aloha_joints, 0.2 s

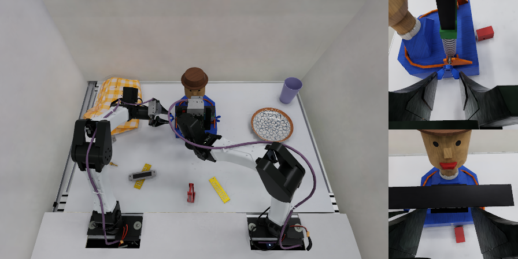R joints 52 104 70 15 51 15, 400 3 181, 97 0 -23, 0 -100 0, 75. L joints -5 117 79 -17 71 72, 441 121 106, 11 -95 -28, -96 -3 -29, 39. Camera -139 -17 935, 53 2 -85, 1 -100 -2
[-0.082, 2.046, 1.379, -0.298, 1.233, 1.252, 0.40, 0.913, 1.824, 1.223, 0.254, 0.887, 0.269, 0.78]

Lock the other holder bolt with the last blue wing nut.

[-0.082, 2.046, 1.379, -0.298, 1.233, 1.252, 0.00, 0.912, 1.824, 1.223, 0.254, 0.887, 0.269, 0.37]
